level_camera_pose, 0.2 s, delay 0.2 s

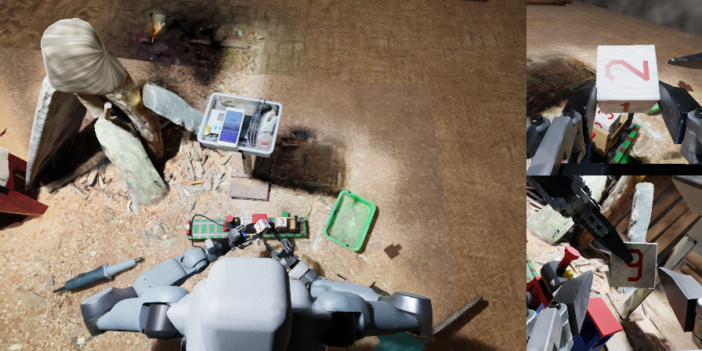R 23 1278 267, -69 -1 72, 56 -64 53, 57. L -17 1275 306, 87 14 48, 50 -18 -85, 45. Camera 1568, 0 92 40, 100 0 0
R506820317431499572556436553057 L496819327587514548550482415045

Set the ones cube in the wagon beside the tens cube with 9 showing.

R517820314431499572556436553058 L504815331589524538542488410000
